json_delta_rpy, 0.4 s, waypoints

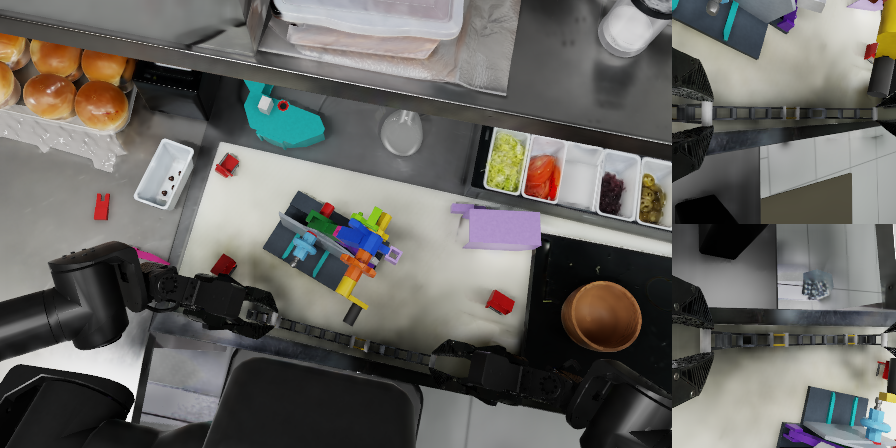R 188 -185 106, 1 62 -79, 100 -2 0, 23. L 194 123 108, -1 -64 -76, -100 2 0, 24. Camera 153 -9 1110, 23 6 -97, 23 -97 0

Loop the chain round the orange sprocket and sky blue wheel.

{"right": {"position": {"x": 1.4, "y": 45.9, "z": 113.1}, "rotation": {"roll": 26.9, "pitch": -0.6, "yaw": -1.9}, "grip": 0.11}, "left": {"position": {"x": 12.6, "y": 94.4, "z": 63.1}, "rotation": {"roll": -9.3, "pitch": 0.2, "yaw": -1.4}, "grip": 0.11}}
